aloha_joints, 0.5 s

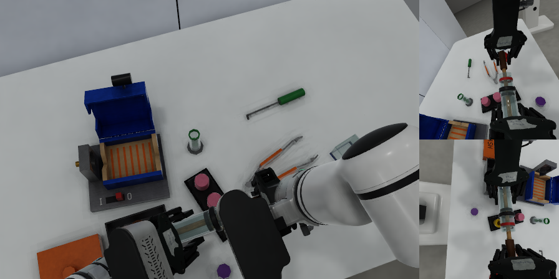R joints 70 91 -153 -110 -127 -76 189, 281 -66 122, 25 8 -96, 96 6 26, 18. L joints -1 -102 119 101 -58 -50 74, 281 50 87, 31 -63 -71, -94 -9 -33, 34. Camera 170 53 679, 38 -12 -92, -30 -95 0
[-0.024, -1.782, 2.077, 1.768, -1.020, -0.866, 1.287, 0.55, 1.213, 1.580, -2.674, -1.918, -2.220, -1.331, 3.291, 0.30]

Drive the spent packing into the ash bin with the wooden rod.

[-0.024, -1.782, 2.077, 1.768, -1.020, -0.866, 1.287, 0.32, 1.130, 1.424, -2.673, -2.043, -2.217, -1.295, 3.251, 0.09]
